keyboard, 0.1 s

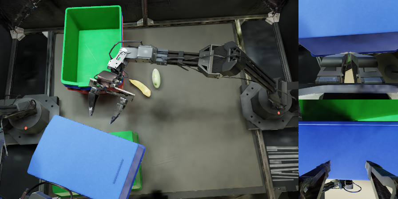R -166 832 215, -36 25 -90, 93 2 -37, 63. L -272 793 -39, 20 80 56, 92 4 -39, 0. Camera 1061, -1 95 31, 100 1 0

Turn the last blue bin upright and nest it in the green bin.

R> a1 f2 s1 x1 L> d2 f10 s3 i1 q1
